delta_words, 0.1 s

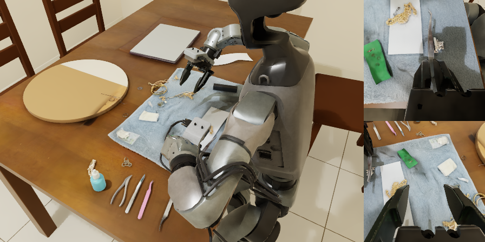R 22 543 740, -52 67 -52, -70 1 72, 53. L 49 619 521, 39 75 53, 82 -1 -58, 8. Camera 661, 0 68 73, 100 0 0

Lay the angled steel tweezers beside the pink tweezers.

R right 0 open 1 L right 2 up 10 away 2 tipaway 1 cw 1 tipright 1 close 8
